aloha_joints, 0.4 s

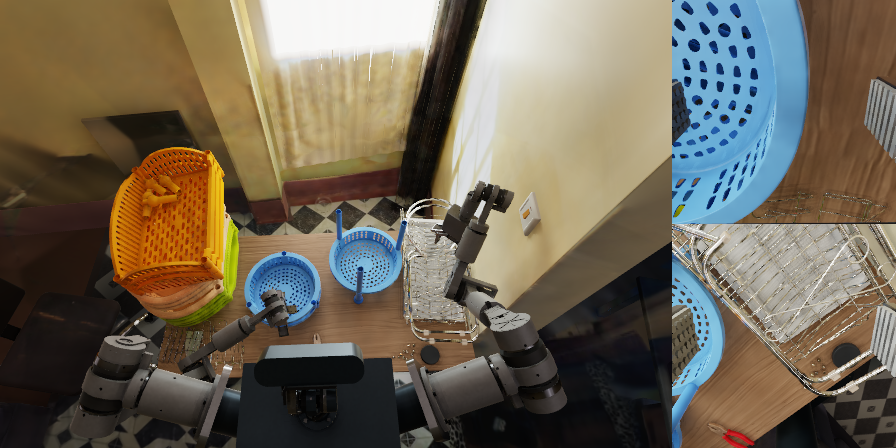R joints -56 94 133 -108 -10 140 16, 452 -409 342, -2 2 -100, -69 -72 0, 81. L joints 63 110 -50 -90 -8 104 21, 310 161 130, 12 1 -99, -99 -12 -12, 81. Camera -111 -48 1464, 52 1 -86, -3 -100 -3
[1.093, 1.916, -0.870, -1.563, -0.139, 1.807, 0.362, 1.00, -0.984, 1.636, 2.313, -1.879, -0.174, 2.446, 0.271, 1.00]

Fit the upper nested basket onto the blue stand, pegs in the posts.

[1.089, 1.858, -0.788, -1.541, -0.198, 1.733, 0.282, 0.63, -0.984, 1.636, 2.313, -1.879, -0.174, 2.446, 0.271, 1.00]
